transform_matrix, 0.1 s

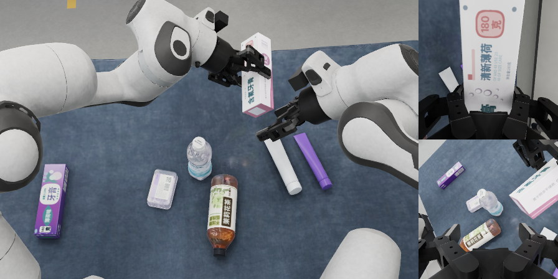R 377 -184 278, 14 63 -77, 71 -60 -36, 85. L 523 -180 240, -14 -75 -65, -12 -63 76, 55. Camera -117 4 1195, 46 -5 -89, -12 -99 0
right matrix: 0.686 0.714 0.138 0.377 0.498 -0.599 0.627 -0.184 0.530 -0.362 -0.767 0.278; gripper: 0.085
left matrix: 0.982 -0.124 -0.142 0.523 -0.188 -0.633 -0.751 -0.180 0.003 0.764 -0.645 0.240; gripper: 0.055

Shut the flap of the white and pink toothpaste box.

right matrix: 0.685 0.715 0.137 0.378 0.498 -0.598 0.629 -0.184 0.531 -0.363 -0.766 0.280
